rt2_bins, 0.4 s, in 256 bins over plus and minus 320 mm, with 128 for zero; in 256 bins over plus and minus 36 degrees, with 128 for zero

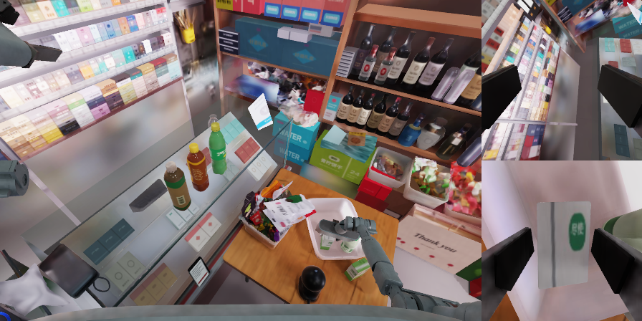R 549 -428 95, 33 -12 -94, -34 -94 0, 66. L 531 418 978, 89 2 -45, -31 -70 -64, 88. Base. Camera 24 0 1125, 71 0 -70, -1 -100 0

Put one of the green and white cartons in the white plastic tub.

0 121 129 157 127 128 127 58 128 128 128 128 128 128 1 128 128 128
